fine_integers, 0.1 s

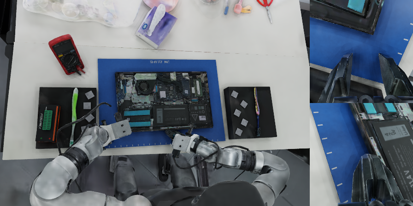R 218 -15 20, 45 63 -63, 89 -31 33, 0. L 215 190 17, 14 -27 -95, -95 -30 -5, 34. Camera 150 200 858, 20 -20 -96, -3 -98 19
21794,-1494,1963,-20376,-16946,-12249,0,21477,18960,1679,23971,-17670,4077,3428

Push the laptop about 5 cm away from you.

25275,-2179,3125,-20702,-16872,-13390,0,19944,19423,591,23980,-17517,3178,3506
